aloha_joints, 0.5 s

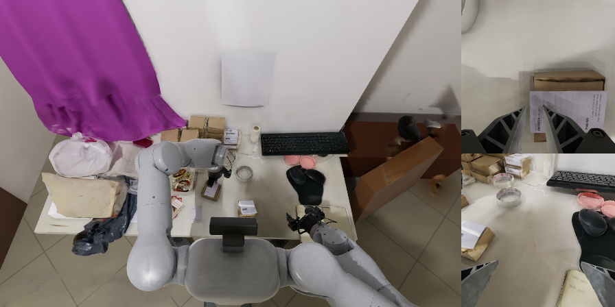R joints 3 33 -51 -135 51 7 -1, 278 -270 141, 73 30 -62, 38 -92 1, 81. L joints -10 -83 56 -73 -56 18 -41, 447 78 51, 0 0 -100, -95 30 0, 16. Camera -127 17 1237, 52 -1 -85, 2 -100 2
[-0.179, -1.445, 0.984, -1.277, -0.980, 0.319, -0.711, 0.19, 0.044, 0.580, -0.888, -2.353, 0.894, 0.115, -0.015, 0.98]

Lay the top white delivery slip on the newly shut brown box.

[-0.401, -1.311, 0.994, -1.564, -0.979, 0.362, -0.707, 0.37, 0.044, 0.580, -0.888, -2.353, 0.894, 0.115, -0.015, 1.00]
